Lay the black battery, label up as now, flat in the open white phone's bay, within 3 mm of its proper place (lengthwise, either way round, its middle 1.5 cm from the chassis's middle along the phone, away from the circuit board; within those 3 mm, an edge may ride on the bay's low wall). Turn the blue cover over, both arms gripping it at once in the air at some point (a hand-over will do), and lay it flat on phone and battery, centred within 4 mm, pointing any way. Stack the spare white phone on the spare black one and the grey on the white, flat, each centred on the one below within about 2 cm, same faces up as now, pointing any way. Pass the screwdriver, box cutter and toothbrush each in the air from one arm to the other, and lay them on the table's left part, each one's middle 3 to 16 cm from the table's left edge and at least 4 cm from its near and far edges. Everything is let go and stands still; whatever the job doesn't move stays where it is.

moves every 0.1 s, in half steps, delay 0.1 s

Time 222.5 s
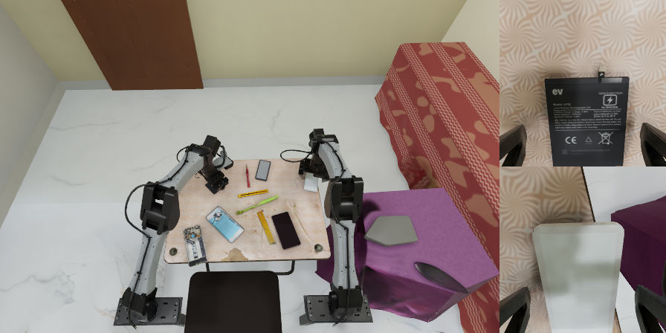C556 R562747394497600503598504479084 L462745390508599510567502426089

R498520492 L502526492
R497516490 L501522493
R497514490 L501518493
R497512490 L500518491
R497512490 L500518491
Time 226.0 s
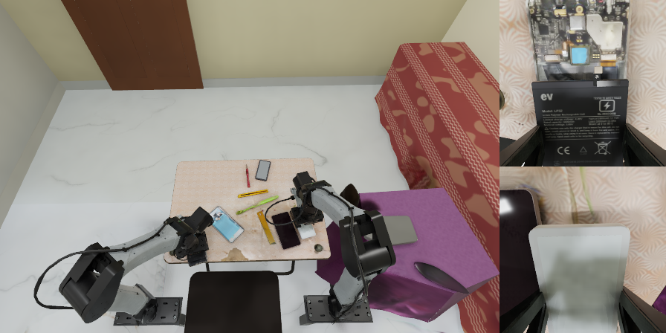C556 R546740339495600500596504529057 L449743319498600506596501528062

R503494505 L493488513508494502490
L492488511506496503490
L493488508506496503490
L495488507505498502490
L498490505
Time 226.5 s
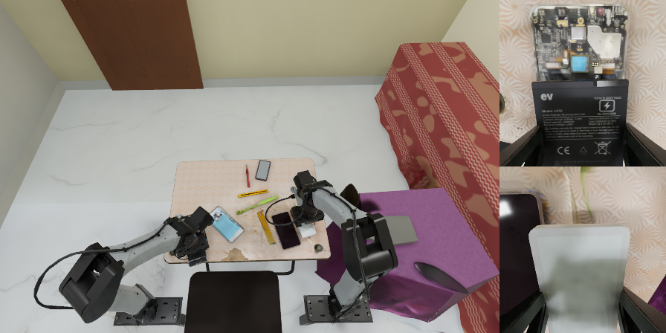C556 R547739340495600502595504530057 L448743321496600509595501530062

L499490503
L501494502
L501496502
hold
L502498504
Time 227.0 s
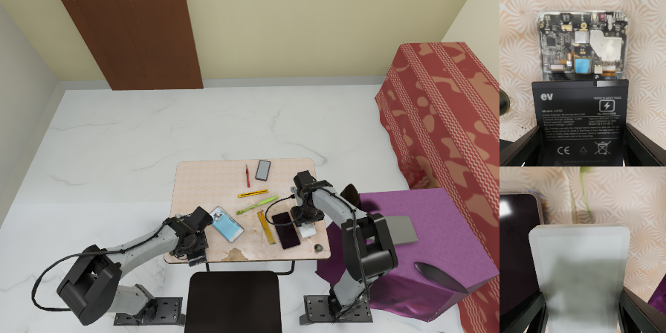C556 R547739340495600502595504530057 L448742321496599510595501531062

L504498503
L504498503
L504498503
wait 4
R476506493 L500514500500504500490
R453512485 L499526498500508500490
R428516477 L499532498500506500490
R417522473 L496538493496506502490
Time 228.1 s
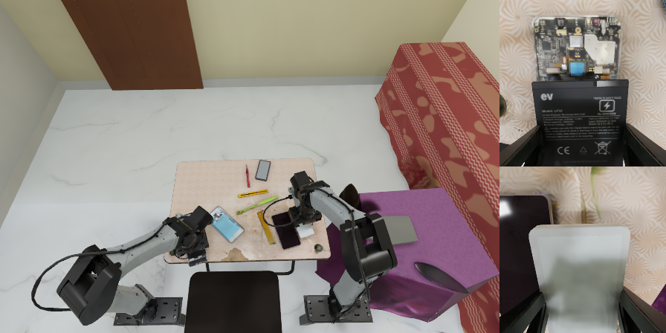C556 R543739339496600503595503532057 L449742322497599512595499530061

R430532472496506500490 L494534489495504503490
R444544476495508498490 L494528489495504503490
R469550485495508498490 L493522488495504503490
R487550489495508498490 L493520488495504503490
R499540489495506498490 L492522486495502503490
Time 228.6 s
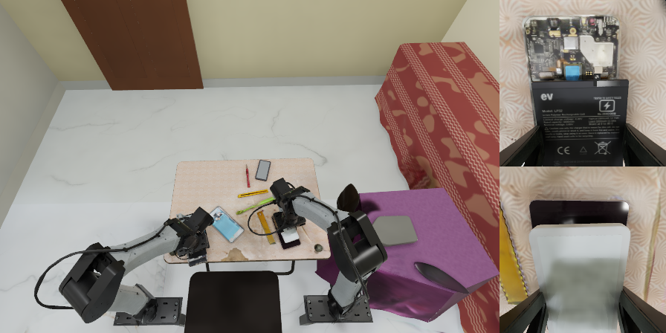C556 R530742336495600504594504533057 L449743322498599513596498528061

R504534486494506497490 L491522484493502504490
R505528484494504497518 L493518488495502503490
R505526484492502498518 L496510493
R506524481491502496514 L500504496
R507526480491502496500
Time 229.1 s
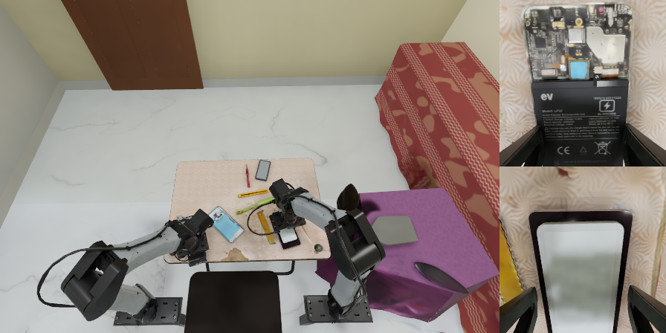C556 R529744337494600505595504531073 L448746321496599511596500528061

R507524480491502496500
R505516484494500497500
R501478493
R500448496
R491426525504506500500
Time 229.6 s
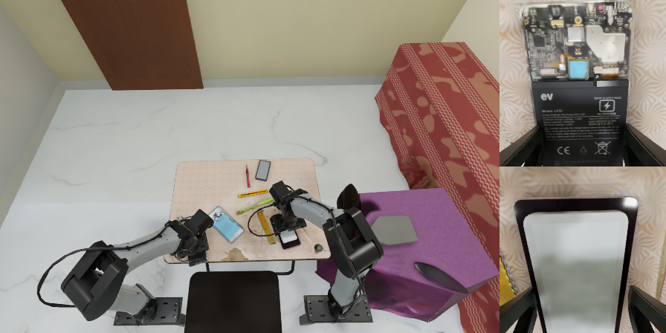C556 R531746335496600502595503530074 L448746321497599511596500527061

R479406557514512501500
R469424594524520503500
R468456613528526501500
R470490621527532499500
R471504627528534496500
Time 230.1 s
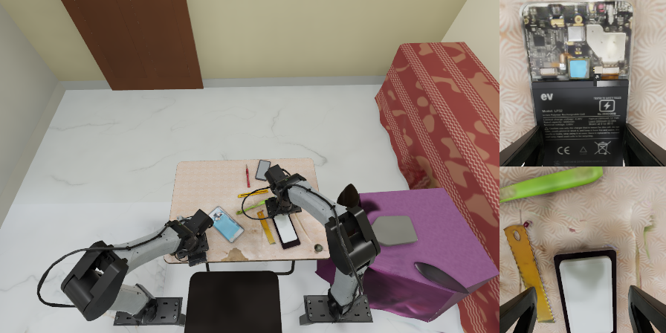C556 R524734350494599513597503522074 L448746321497599511596500527061

R468498638533536498500
R465488649539536501500
R464484652540536503500
R465486649539536501500
R468488650539536501505
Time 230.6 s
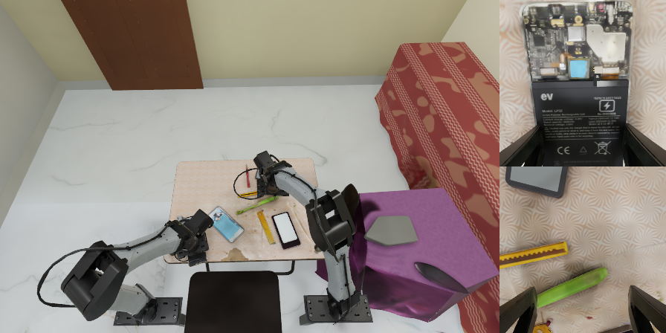C556 R516738375499596529600500502074 L448746321497599511596500527061

R469488647538536500500
R474486628536532499500
R481486611531530499500
R494486565520520498500
R502486533511514496500
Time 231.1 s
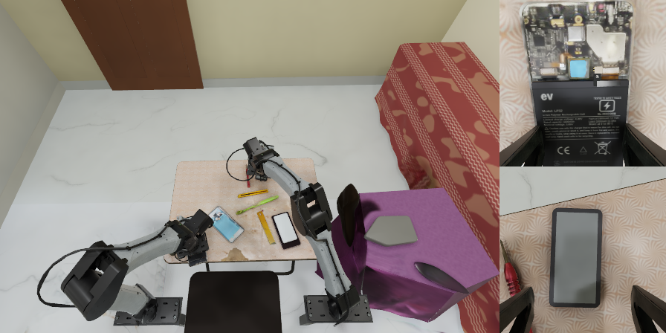C556 R509739401504588548599503484078 L448746321497599511596500527061

R508488510506508494500
R505486509507506496500
R503488510505504497500
R500490509505502497500
R500490509
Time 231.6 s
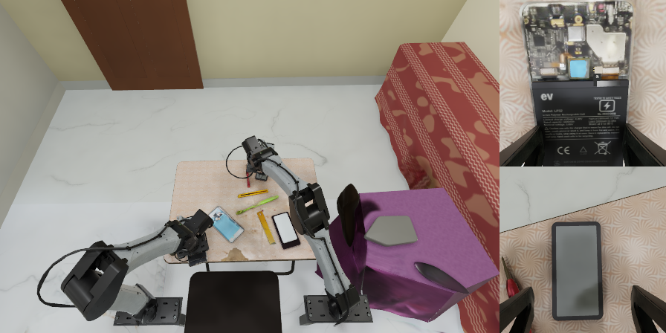C556 R510738403508587549598503480078 L448746321497599511596500527061

R499494507
R500498504
hold
hold
hold
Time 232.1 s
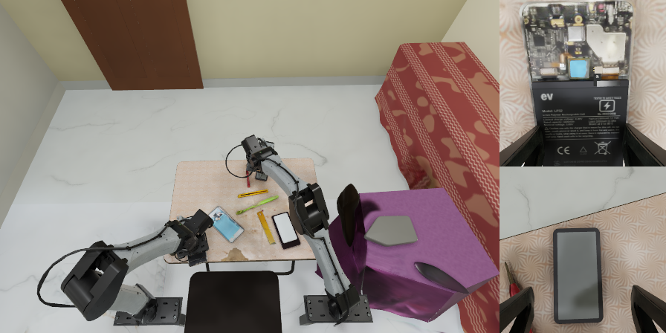C556 R510737404509586551598502480078 L448746321497599511596500527061

R499516510 L500498500500500500518
R497530520 L500498500500500500518
R497542524500498500500 L500468500500500500513
R500546525 L500438500
R503536519 L502412499
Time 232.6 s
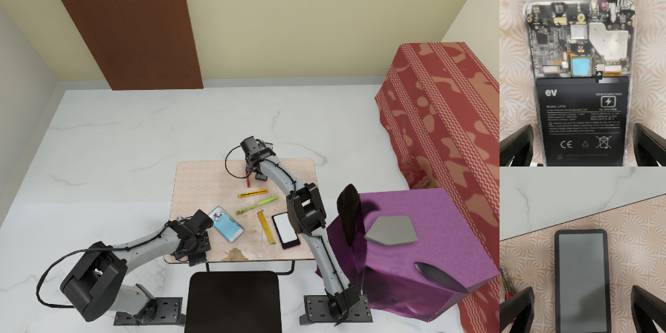C556 R509742406509586550598501480078 L447745320496599510596501527078

R502524517 L506400499
R500516513504496503500 L501434493
R503520510 L496468489494500506500
R506522506 L493494488492498507500
R507520501 L497496495
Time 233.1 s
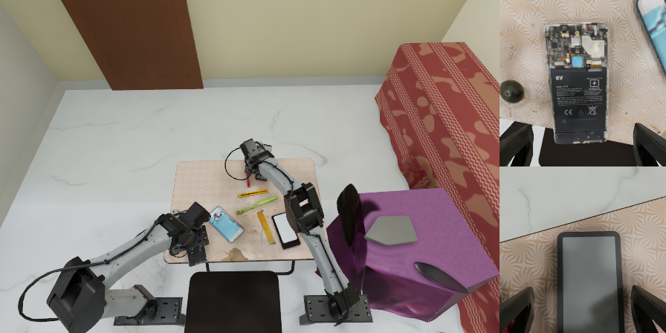C556 R508746408508585551598502480078 L448732320498599512596499527078

R508514502 L504496503
R507512501 L506494506
R509512500 L506496506
R509512500 L505498504
R508510498
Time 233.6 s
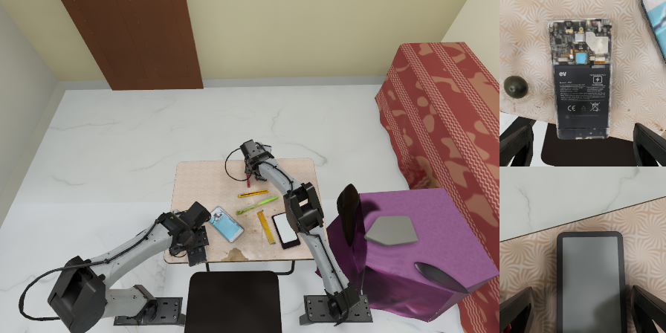C556 R508748408508585552598502481078 L448731320497599511596500528078

R504506500
R499504498
R500504496
R499504494
R499504494
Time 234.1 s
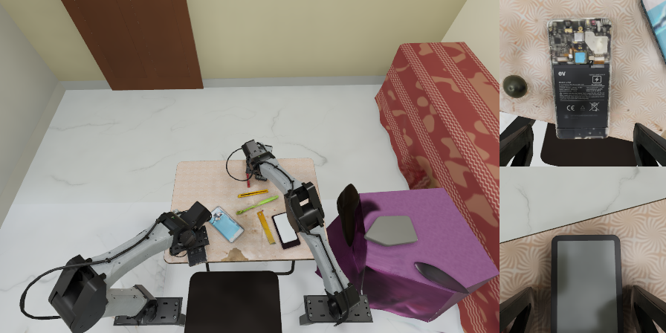C556 R509748409508585552598502481078 L448731320496599510596501528078

R499502494498500501462
R499502494498500501462
R501502493497500499480
R502502492497500499489
R502472492497500499489
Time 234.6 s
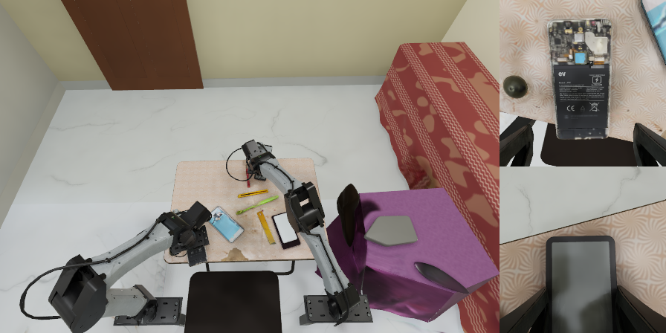C556 R508748409507585552598503482053 L448731320496599510596501528078

R504440491497500499489
R516414466497494499490
R529388448500490500490
R549394419505482502490
R557400412515476506490
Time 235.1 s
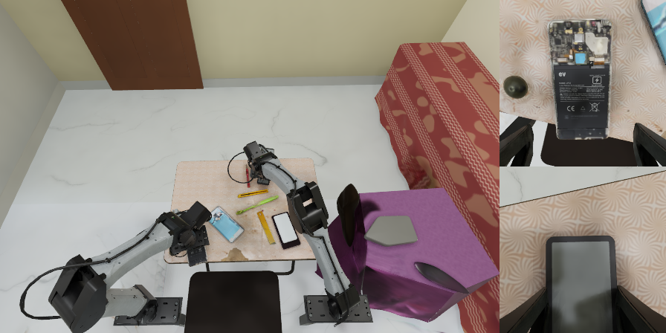C556 R513747399509589544599498485053 L448731320496599510596501528078

R555412417524472510490
R546420434530470513490
R538426445534468516490
R537432443531466515490
R539434442531466515490
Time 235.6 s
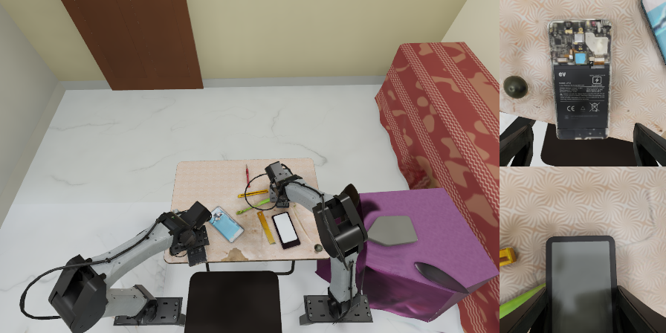C556 R530744369502592539600497502053 L448731320496599510596501528078

R538436440530464513490
R539440438530464513490
R542446434529464511490
R534450445528466510490
R527452458525470509490
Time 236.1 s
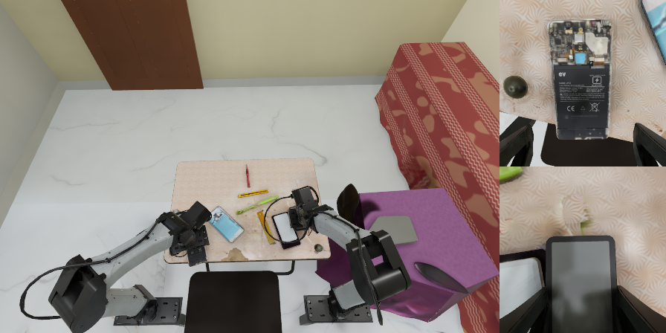C556 R544742345490591541598502521053 L448731320496599510596501528078

R505454493524476507490
R493456517522484506490
R485460531519490506490
R486462533519494506490
R488462532519498506490
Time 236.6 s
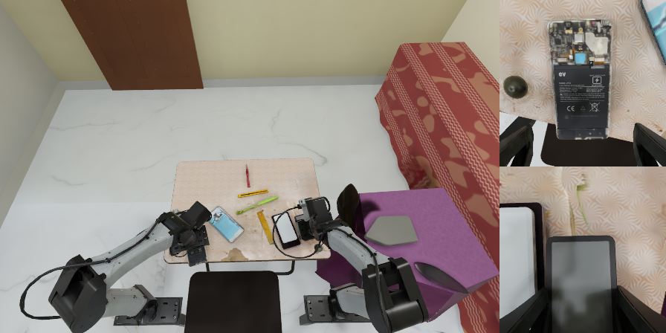C556 R548741338484589542595502531053 L448731320496599510596501528078

R489462534519500506490
R489464531516500505490
R492470527514500504490
R494476522511500503490
R495482516508500502490
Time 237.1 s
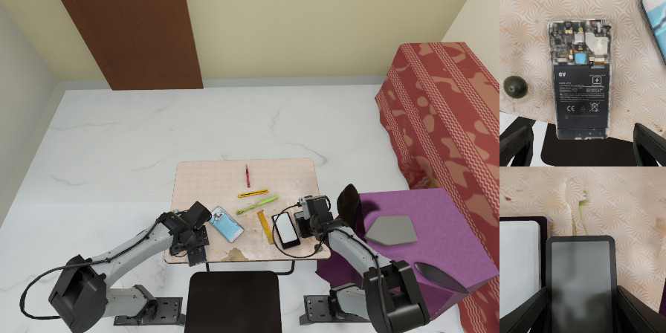C556 R547738341483587547595502531053 L448731320496599510596501528078

R497490511
R499496503
hold
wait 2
R476506493
R450512491
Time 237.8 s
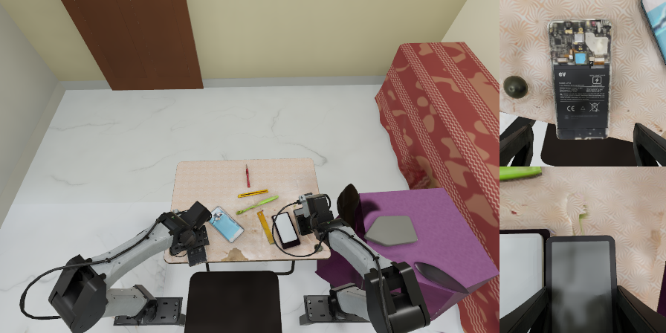C556 R546736342482585549595502532053 L448731320496599510596501528078

R426518486
R420524487
R436532492497510499490
R451534497499512498490
R478536505500514500490
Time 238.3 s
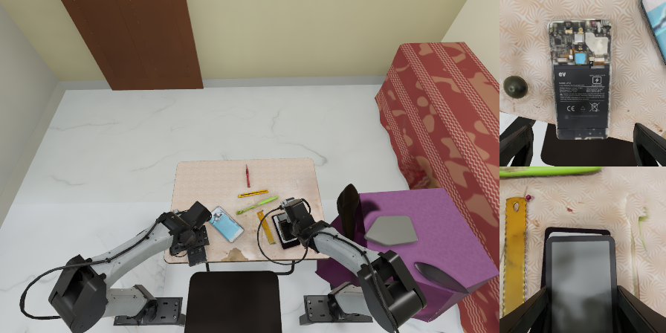C556 R530739338477585547592503539053 L448731320496599510596501528078

R495538507501514497490
R507528508501512497490
R510524501501510497490
R511520496500508496519
R512522493497506495519
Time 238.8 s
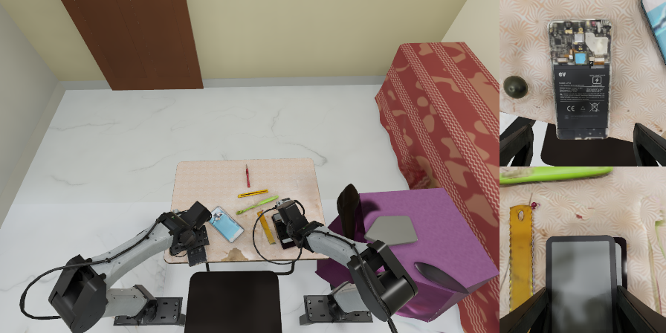C556 R527741341477584549593504535055 L448731320496599510596501528078

R514526488496506493514
R516528484493506492500
R517530481491504491500
R515526482492504493500
R508484489493502495500
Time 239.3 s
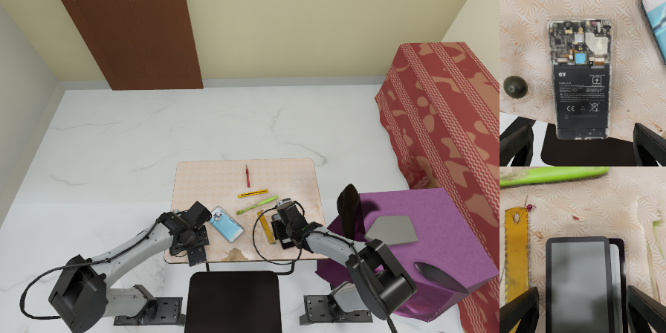C556 R527743341479584550594503533070 L448731320496599510596501528078

R502448492495500496500
R458434493488488491505
R415428499483476489505
R382460492471468484509
R379500479459466475507
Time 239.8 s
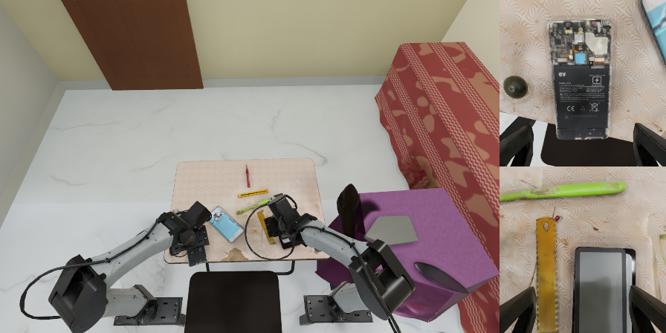C556 R518734341479587546592501540076 L448731320496599510596501528078

R386526466451464470510
R384524463451462470507
R385514465452460471510
R384510463452458471506
R406512460453462473507
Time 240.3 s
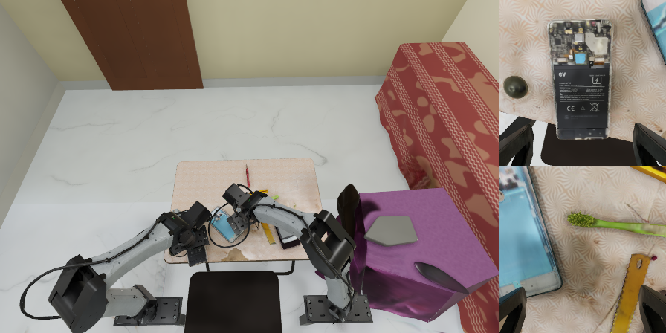C556 R490736341486597521580499559092 L448731320496599510596501528078

R429512457456466474500
R476508456465476478500
R508502461473484483500
R528498464479490486500
R521494475486494492500
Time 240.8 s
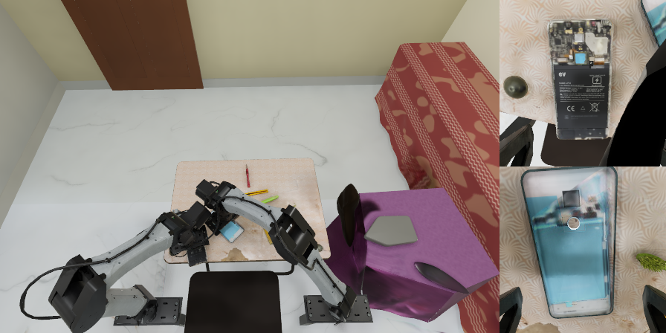C556 R475739339493600504571502571097 L448731320496599510596501528078

R512494484489494497500
R507492487492494498500
R504494491493496499500
R503496496
hold
